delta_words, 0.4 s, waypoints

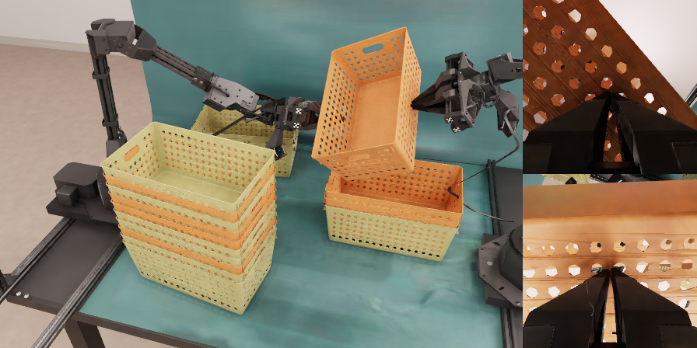R 283 457 813, -74 54 39, -22 35 -91, 0. L 145 528 883, 92 2 -39, 35 41 84, 0. Camera 807, -2 60 80, 100 4 0

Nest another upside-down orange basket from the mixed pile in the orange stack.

R right 13 down 57 away 6 tipnear 14 cw 3 tipright 1 L right 14 down 1 near 21 tipnear 12 cw 2 tipleft 2 open 1
